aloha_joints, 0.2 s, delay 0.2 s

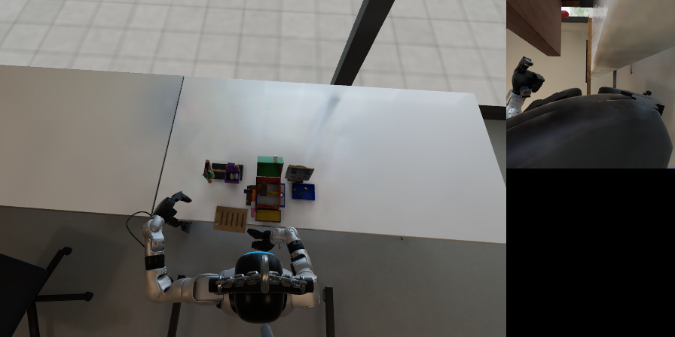R joints -21 -10 17 32 88 64 -36, 218 36 0, 41 91 -1, 2 -2 -100, 19, tips -29 69 133, -27 91 125, -56 38 53. L joints 4 63 21 -4 -16 17 -40, 257 264 183, 3 -87 -49, 100 4 -1, 71, tips 32 40 129, 35 121 127, 58 42 50. Camera 26 15 1137, 40 1 -92, 3 -100 0
[0.064, 1.102, 0.364, -0.073, -0.281, 0.293, -0.703, 0.73, 0.032, 0.040, 0.129, 0.035, 0.121, 0.127, 0.058, 0.042, 0.050, -0.361, -0.169, 0.305, 0.560, 1.532, 1.121, -0.637, 0.20, -0.029, 0.069, 0.133, -0.027, 0.091, 0.125, -0.056, 0.038, 0.053]

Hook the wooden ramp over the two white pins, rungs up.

[0.064, 1.102, 0.364, -0.073, -0.281, 0.293, -0.703, 0.79, 0.032, 0.040, 0.129, 0.035, 0.121, 0.127, 0.058, 0.042, 0.050, -0.411, -0.105, 0.321, 0.626, 1.515, 1.076, -0.645, 0.26, -0.029, 0.070, 0.133, -0.027, 0.091, 0.124, -0.056, 0.039, 0.053]
